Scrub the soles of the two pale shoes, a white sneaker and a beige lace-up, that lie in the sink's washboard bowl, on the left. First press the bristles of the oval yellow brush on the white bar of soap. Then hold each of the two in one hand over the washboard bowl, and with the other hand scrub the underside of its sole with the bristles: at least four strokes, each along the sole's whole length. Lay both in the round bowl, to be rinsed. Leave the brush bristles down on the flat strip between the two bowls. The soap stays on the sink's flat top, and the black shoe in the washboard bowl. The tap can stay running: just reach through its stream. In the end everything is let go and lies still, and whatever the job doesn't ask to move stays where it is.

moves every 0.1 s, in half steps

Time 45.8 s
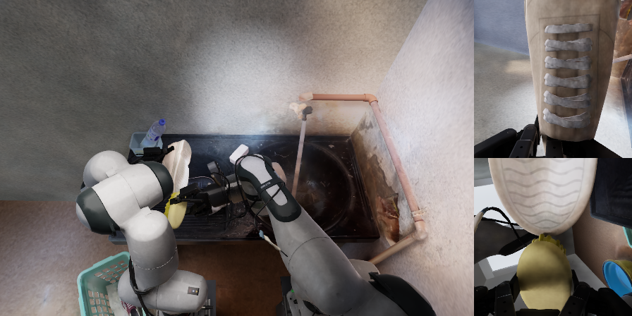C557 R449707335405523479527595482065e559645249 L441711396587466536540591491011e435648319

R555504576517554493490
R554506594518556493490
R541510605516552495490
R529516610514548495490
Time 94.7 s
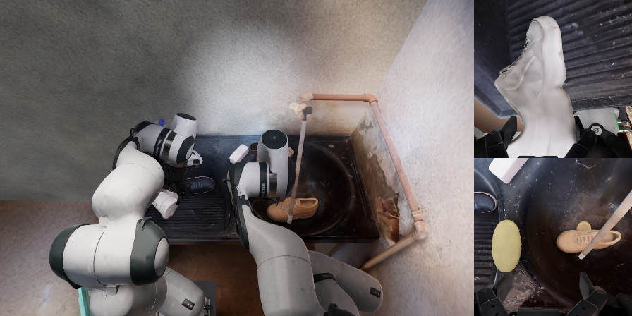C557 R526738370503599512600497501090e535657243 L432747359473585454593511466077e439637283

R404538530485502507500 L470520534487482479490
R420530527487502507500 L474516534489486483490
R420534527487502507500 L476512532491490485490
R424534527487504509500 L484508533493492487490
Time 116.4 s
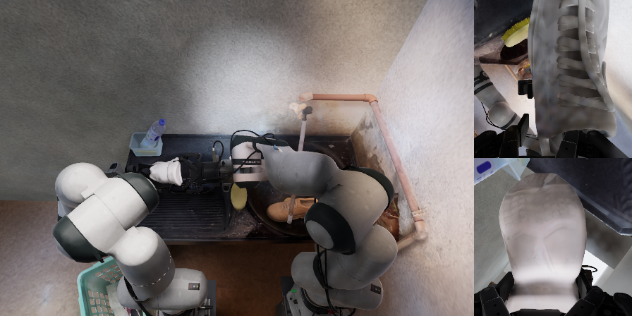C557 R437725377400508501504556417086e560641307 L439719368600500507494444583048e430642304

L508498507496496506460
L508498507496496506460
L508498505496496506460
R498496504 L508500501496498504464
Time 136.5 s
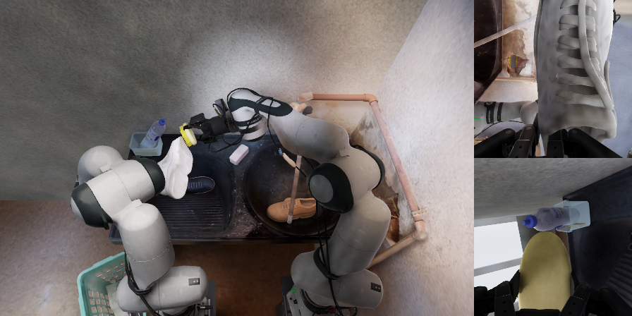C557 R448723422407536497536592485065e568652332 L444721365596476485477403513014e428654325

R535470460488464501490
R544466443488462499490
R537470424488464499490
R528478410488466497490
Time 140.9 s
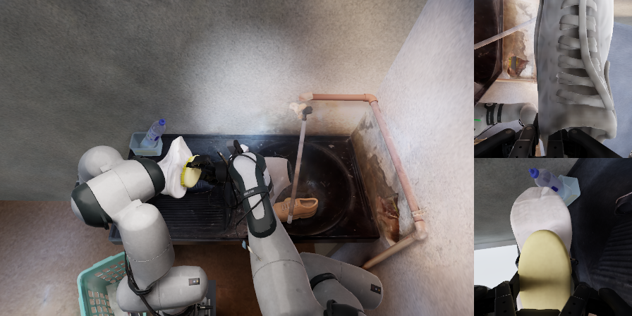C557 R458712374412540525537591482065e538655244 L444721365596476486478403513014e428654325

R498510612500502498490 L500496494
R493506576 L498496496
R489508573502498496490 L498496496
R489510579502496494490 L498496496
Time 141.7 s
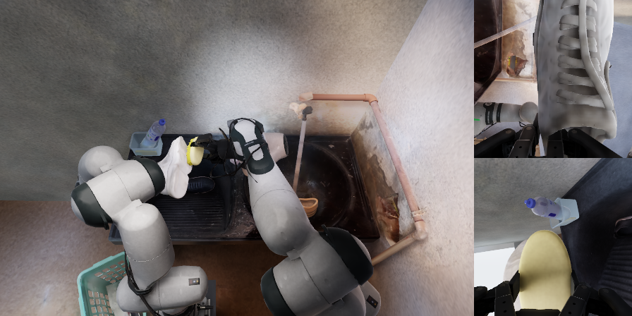C557 R458718399412543522539590481065e539644277 L444721365596475486477404514014e428654325

R474494590500484504490
R471486572499482508490
R470476564499478512490e474522588
R470484558497476508490e412544558
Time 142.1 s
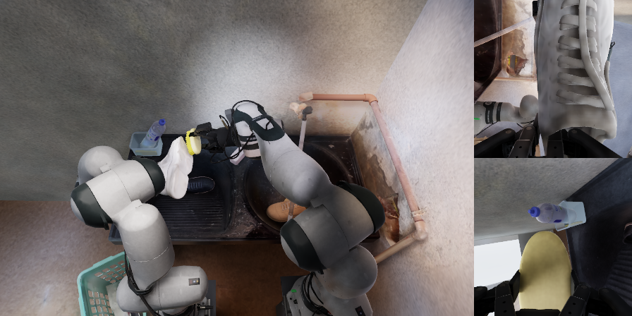C557 R456716410408536513534593483065e547641298 L444720365596475485477404513014e428653325

R472514552496476498490
R473546540497484488490
R466562534495490484490 L500504502
R462556529495492486490 L500504502
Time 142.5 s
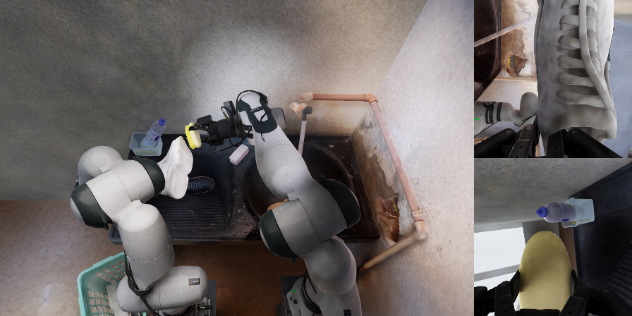C557 R455715414406534505533593486065e538646303 L444720365596475485477403513014e428653324

R464542530495492488490 L500504502
R470532530495494490490 L500504502
R476528530495494492490 L500504502
R476524528494494494490 L500504502
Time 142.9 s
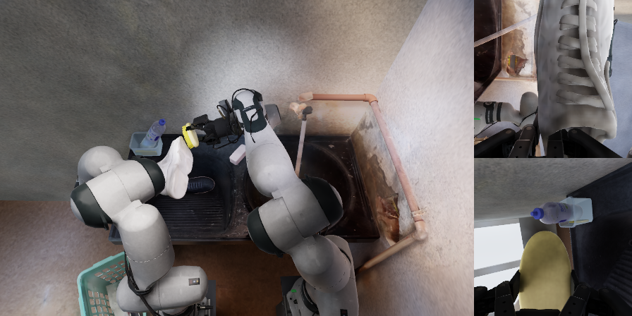C557 R451719417406535500535593487065e531651307 L444720365596475485477403513014e428653324

R476524526494494494490 L500504502
R478524523494496494490 L500504502
R481522517495498492490 L500504502
R483520513497498492490 L500504502
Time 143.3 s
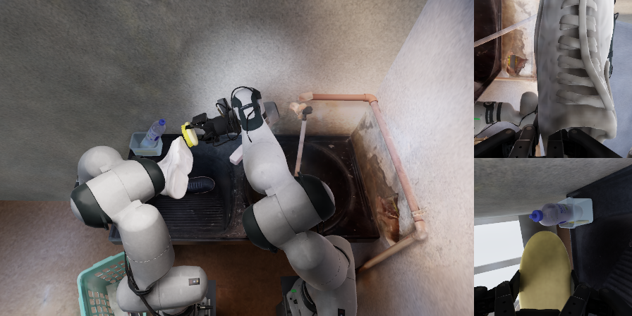C557 R450720419407535498535593487065e529653310 L444720365596475485477403513014e428653324

R485516509496500494490 L500504502
R487514507496500494490 L500504502
R487514507496500494490 L500504502
R489514507496500494490 L500504502
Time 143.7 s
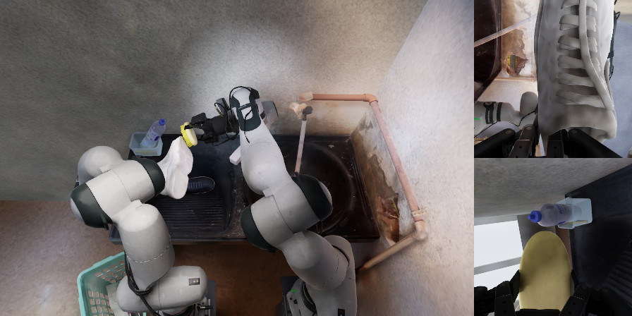C557 R449720420407537497537592486065e527654310 L444720365596476485477403513014e428653324

R492512505 L500504502
R496508504
R498504502
hold
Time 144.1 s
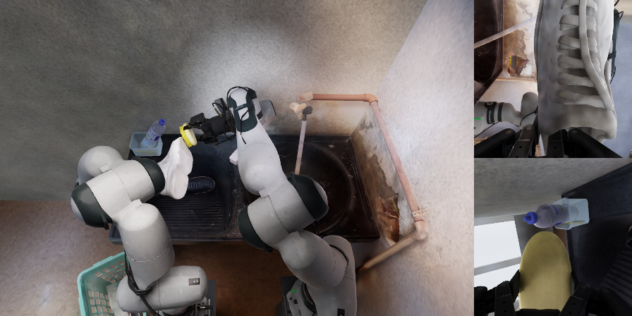C557 R448722420408538497539591485065e526656311 L444721365596476486478403513014e428653325

L500496500
L500496500
L500496500
R512494499496490504490 L500496500
R522490499489478507490 L500496500
R536482476485470509490 L502496500
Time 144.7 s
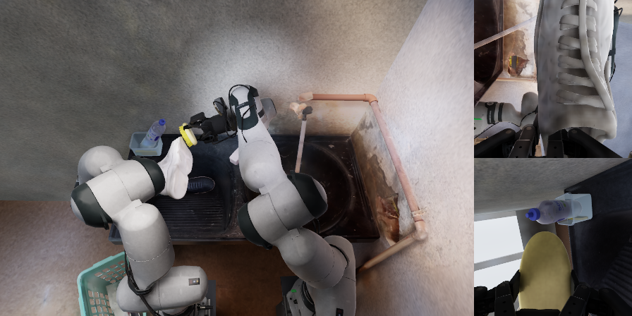C557 R449720419407535490536592485065e526657313 L444721365596476486478403513014e428653325

R545482457483466507490 L502496500
R543480431484464505490 L502496500
R534476412486464503490
R524476417490472503490
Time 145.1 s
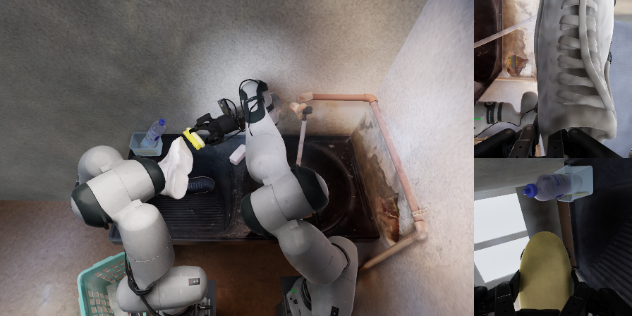C557 R455718412409530472536592483065e528658319 L444721365596476485478403513014e428653325

R520474411488470505490
R523466403487466507490
R527464404485466509490
R529462398494484506490
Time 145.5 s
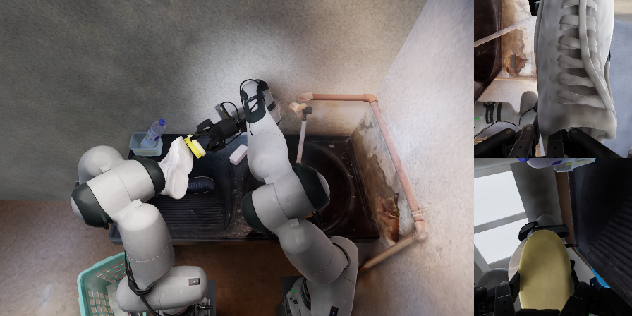C557 R457717401413527458537591482065e529657318 L444721365596475485477404513014e428653325

R527460394502500504490
R526456381506514502490e617390378
R519458369508518505490e673382375
R516466375504516506490
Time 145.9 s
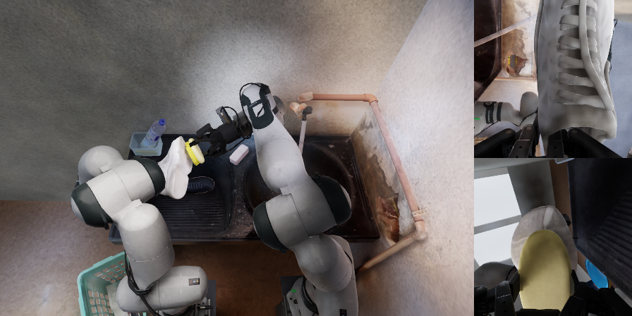C557 R458711391412533465540591485065e539647307 L444721365596475485477404513014e428653325

R514486385497510510490
R514498381491508513490
R513498397487504517490e766492534
R512482381491502517490e739512518
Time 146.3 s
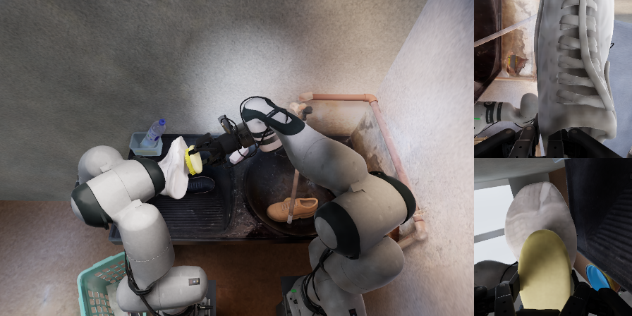C557 R459711383410534472540590484065e566639303 L444721365596475485477404513014e428653325

R509478372495502514490
R505480362499502510490
R506490384502500506490
R508498382500494504490
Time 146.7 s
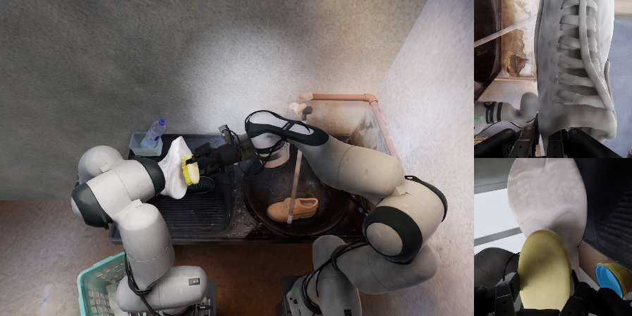C557 R458706369408529475534592481065e590641301 L444721365596475485477404513014e428653325

R508502382498490502490
R507506374498486502490
R507510396498488500490
R503510394502496500490
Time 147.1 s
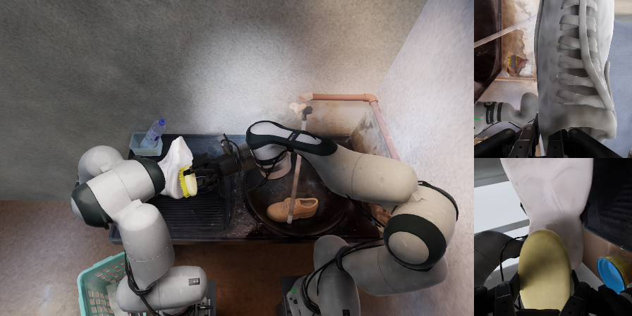C557 R457705357408527472533592480065e598643299 L444721365596475485477403513014e428653325

R499512390504504498490e585534486
R496510381506508498490e589538482
R487508373506508500490
R479510372504508500490
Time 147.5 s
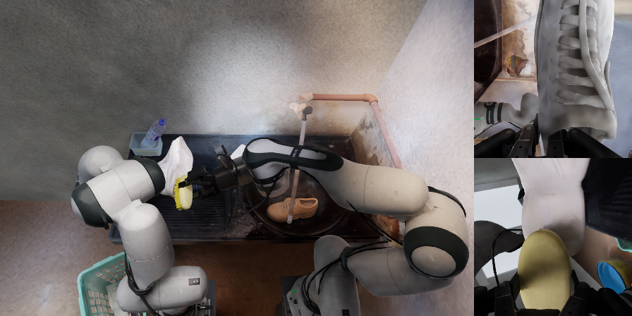C557 R454704347407529477534592480065e605645296 L444721365596476485477403513014e428653325

R476516382504506500490
R505516432510516497490
R536516478517526493490
R549516523518532493490e557536512
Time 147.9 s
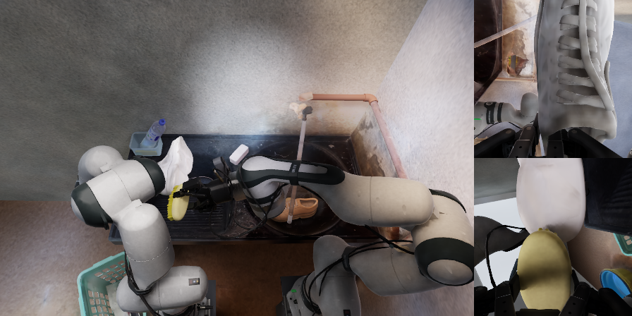C557 R451704338406531487533592478065e608646295 L444721365596476485477403513014e428653325

R549516545518534493490e544530525
R536524559518530495490
R522532564517526493490
R508534557515520493490
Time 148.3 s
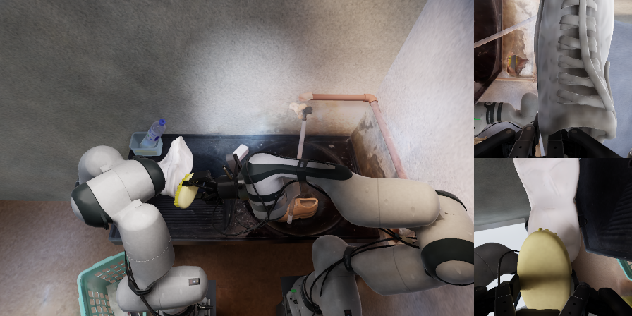C557 R458703350406532510529593477065e611648295 L444721365596476485477403513014e428653325

R497536568517522489490
R491542580519526487490e411456486
R488546587519528483490e393450477
R490548592515514485490
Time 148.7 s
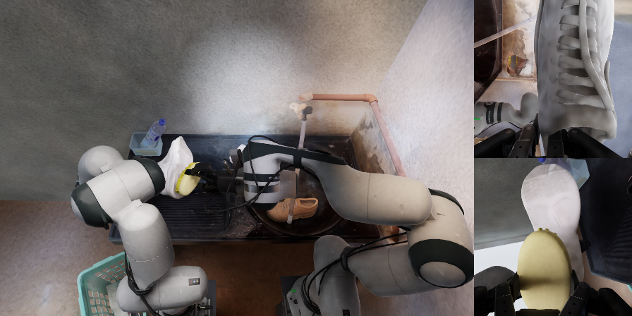C557 R458704360408531523526594477065e604644294 L444721365596476485477403513014e428653325

R494546590509500485490
R496542586505490490490
R500540588503492492490
R500538584502496494490e467498548
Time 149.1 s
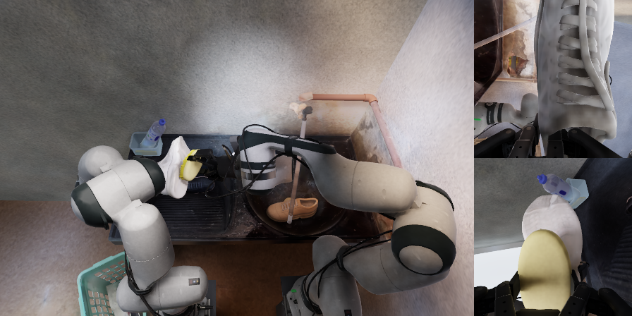C557 R459708378410534526529593479065e597642298 L444721365596476486478403513014e428653325

R497538580505498492490e453494539
R491534549503496492490
R485536549503494492490
R480540555501490492490
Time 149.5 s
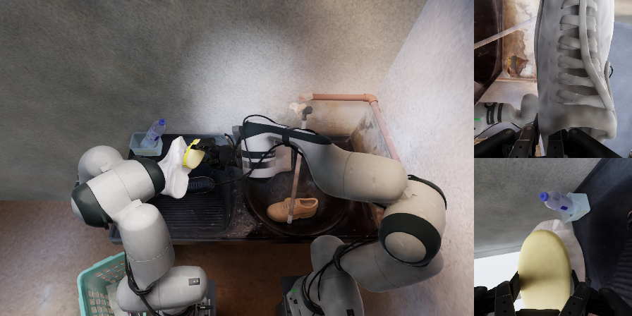C557 R460708390410534528529594480065e592642302 L444721365596476486478403513014e428653325

R479546569501490492490
R483544551501492492490
R478546553501490492490
R472548556499484492490
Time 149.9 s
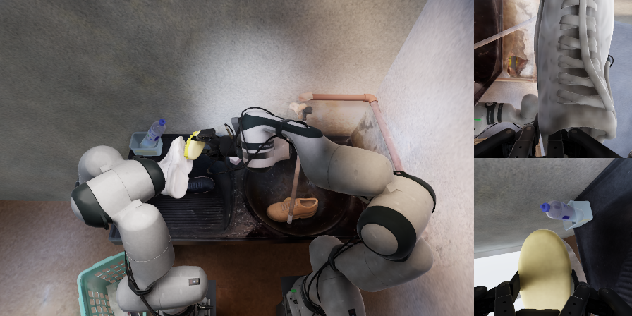C557 R459710399409533526528594480065e585640304 L444721365596476486478403513014e428653325

R471550566497482492490
R471554566497480490490
R469554550499480486490
R458560553497474484490
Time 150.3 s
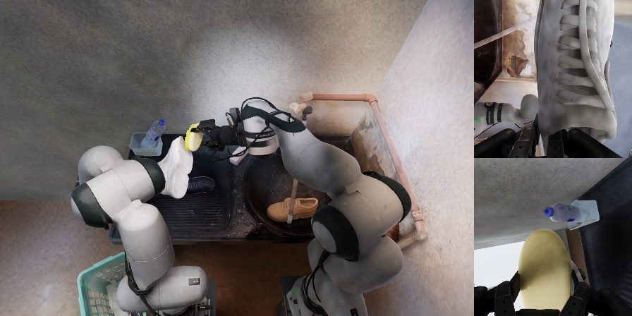C557 R456711410405528515525595481065e561640303 L444721365596476486478403513014e428653325

R454566553495472486490
R449580567493476483490
R443596574491480483490
R437592576493482485490
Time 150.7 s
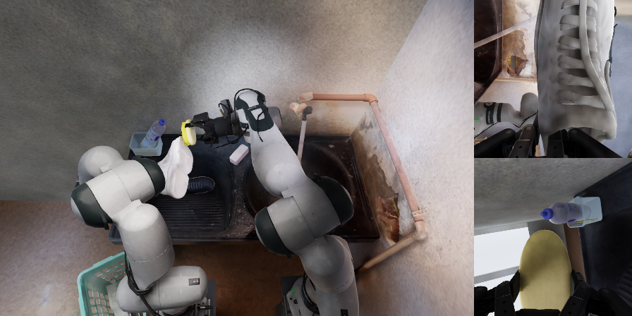C557 R451714417405530504529594482065e536647305 L444721365596476486477403513014e428653325

R473562540491474491490
R514530507488466495490e451562569
R540500471488462499490e487534551
R552480447488462501490
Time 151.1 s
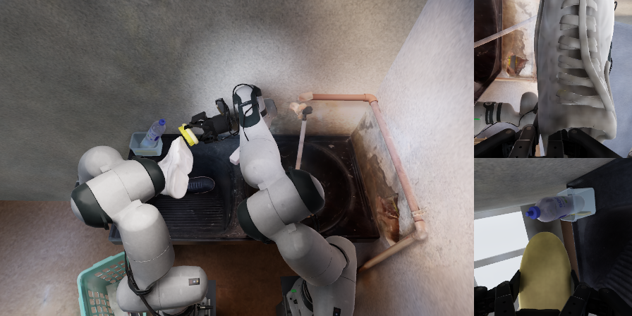C557 R450721419406531486533593481065e526658317 L444721365596475486477404514014e428653325

R547472425488462501490
R540468411488464501490
R532472418492470501490
R530470412492470503490
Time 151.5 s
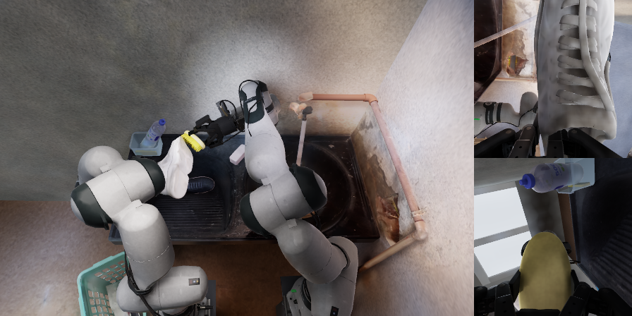C557 R454718409409528468535592481065e527659319 L444720365596475485477404514014e428653325

R533464404490468505490
R535462402490466505490
R531460394496480504490e535452450 L498502504
R528460390504498502490 L498502504
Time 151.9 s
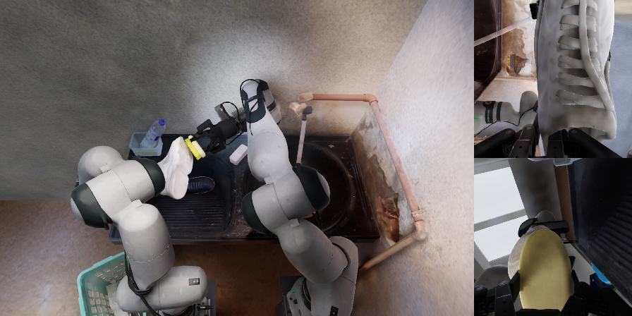C557 R458716399414527457538591481065e530656317 L444720364596475485477404513014e428653324

R526460379508512503490 L498502504
R519462369508516505490 L498502504
R516466377503514508490 L498502504
R516482387497510512490 L498502504
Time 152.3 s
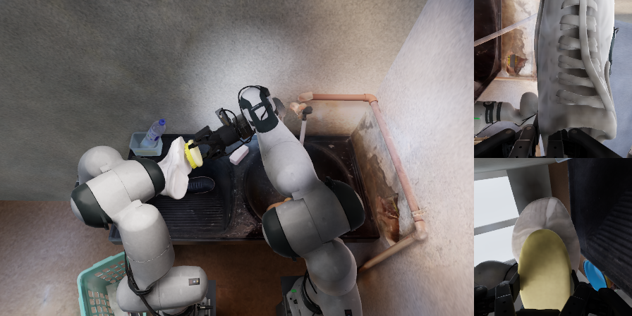C557 R458710387412535467541590486065e543644303 L444720364596475485477404513014e428653324

R514496389493508514490e558464408 L498502504
R515498403489504515490e490490413 L498502504
R514494415491502513490e422504403 L498502504
R509498402498504506490e346520345 L500504504
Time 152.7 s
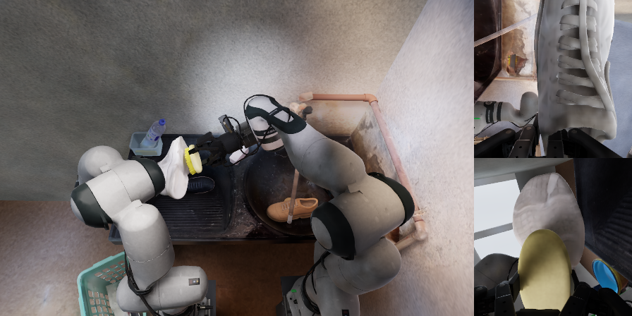C557 R459707380409528469534592481065e565639302 L444720365596476485477403513013e428653324

R502506386502506500490e297532300 L500504502
R497510365504510498490e270546258 L500504502
R496508377504510498490e263550265
R499502366504506498490e256558253
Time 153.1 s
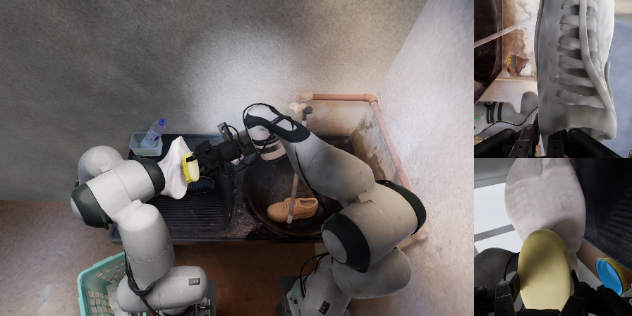C557 R457708373408527470534592480065e569638297 L444721365596476485478403513014e428653324

R505496360504500498490e248568248
R509492362502494500490e236578250
R511494397e223580273
R508498406504502500490e204598247
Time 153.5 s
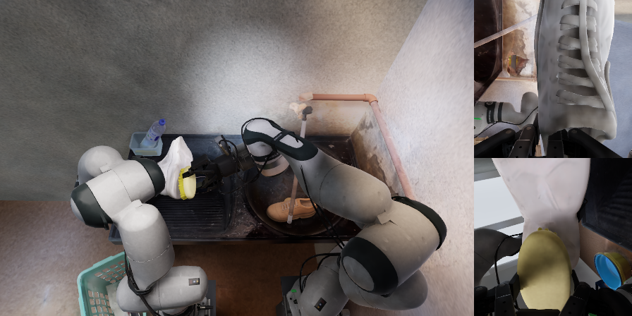C557 R456706357409527468535592480065e575637286 L444721365596476485478403513014e428653324

R502502412506508500490e192612229
R498502410506510500490e185624212
R500502410506510500490e175634201
R505502420506508498490e162640196
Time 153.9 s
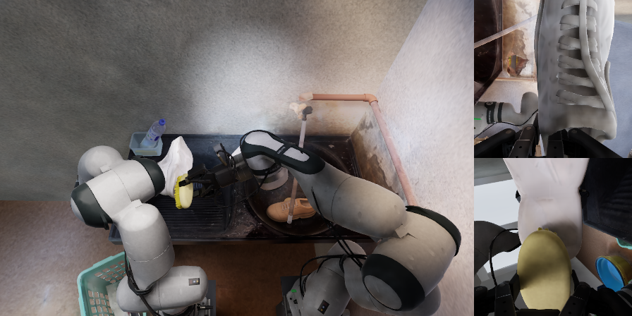C557 R454705348408528473534592481065e583638280 L444721365596476485478403513013e428653325

R507504432506508498490e148646190
R504506442504508498490e132652184
R504508448504508500490e121656180
R501510452504508498490e113660173
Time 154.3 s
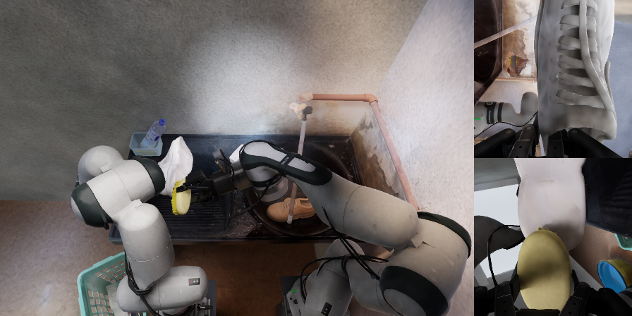C557 R453704343407529478533592480065e590639278 L444721365596476485478403513013e428654325

R503512456506508498490e108664165
R503512456506506498490e102670154
R505512458506506498490e097672148
R508514464e091670150
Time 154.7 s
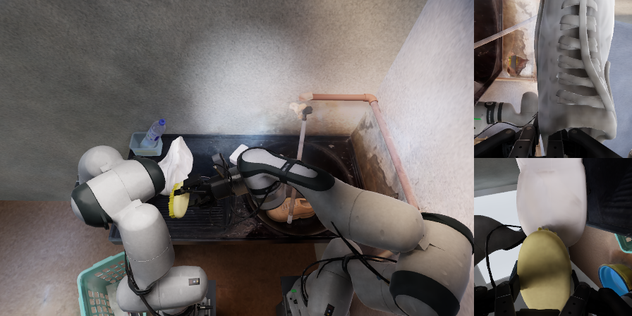C557 R452704340406530482533592480065e593640278 L444721365596476485478403513013e428654325

R510514469e085668149
R512514473e079666149
R512514475e075666148
R512514475e075666148
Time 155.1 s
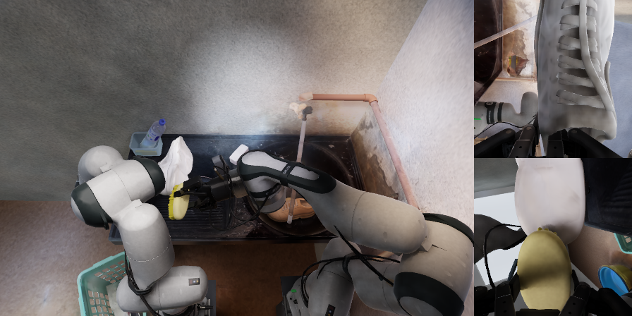C557 R452705339406530483533592480065e595640277 L444721365596476485478403513013e428654325

R510512477e073664150
R509506485e067662150
R506502494e061660152
Re054658153
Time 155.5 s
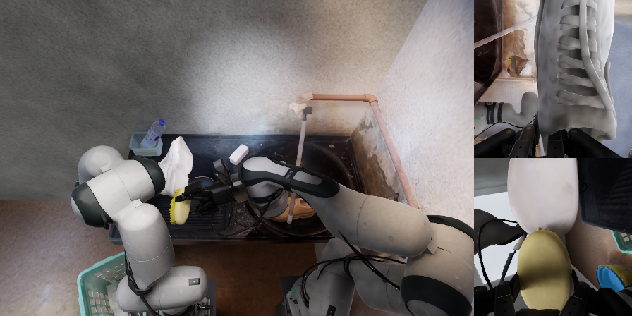C557 R453706336406531483534592481065e597641277 L444721365596476485478403513013e428654325

R500500504e048656155
R498500506e046656157
R498502506e046656157
R498502504e046656157
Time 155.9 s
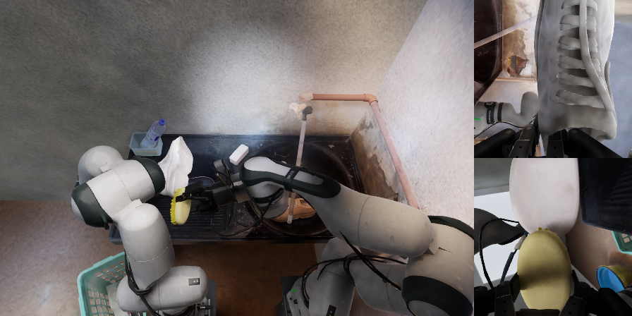C557 R453706336406530483533593482065e598642277 L444721365596476485478403513013e428654325

R498502504e044654156
R496502502e044654156
R496502502e044654156
R496502502e044654156
R496502502e044654156
R496500502e046656155
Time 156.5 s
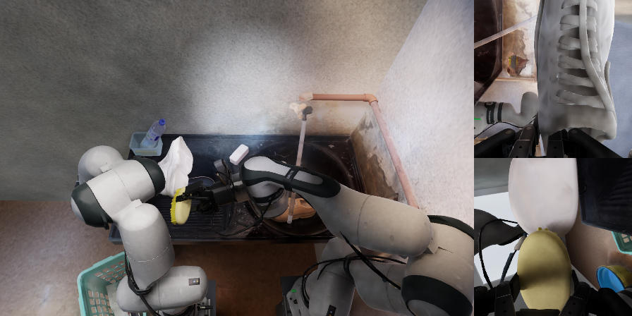C557 R453706336406530483533592481065e598641277 L444721365596476485478403513013e428654325

R496498502e046656155
R496498502e046656155
R498496502e048656155
R498496502e048656153
Re048656153
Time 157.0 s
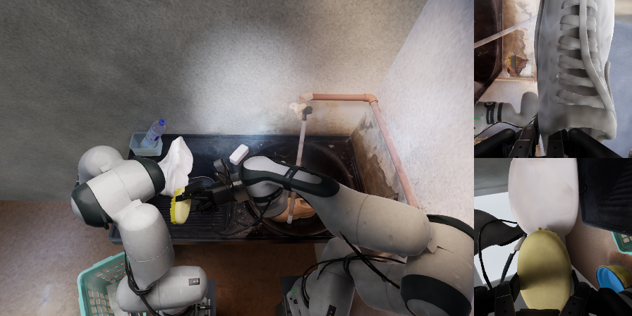C557 R453706337406531483533592482065e597641277 L444721365596476485478403513013e428654325

Re050656153
Re050658153
Re050658153
Re050658153
R512498507498498494490
R521496515499498488490
R542494533500496474490e530510504
R561490546500496464490e536514500
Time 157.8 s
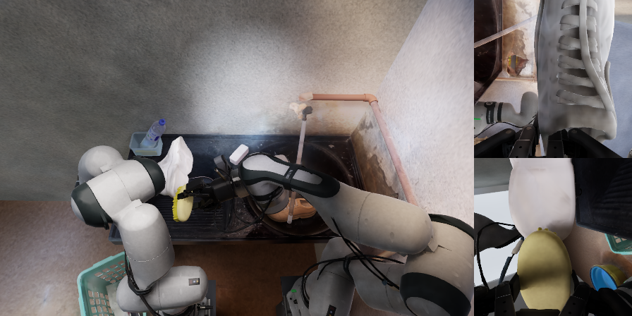C557 R455707339408535482538591483065e597641277 L444721365596476485477403513013e428654325

R573496553501498458490
R579502553501498456490
R562506534500500464490e524510500
R560526534500500464490e517506511
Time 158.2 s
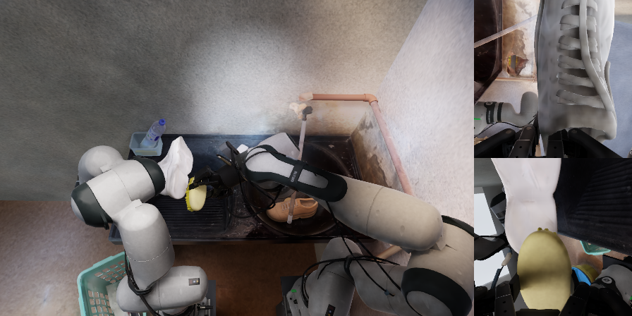C557 R466708349419556482558580485065e600642278 L444721365596476485477403513013e428654325

R558540534500500464490
R554544530500498466490
R554552534500498466490e496498524 L500498500504502504490
R555560540501498462490e488494529 L500496500507504509490
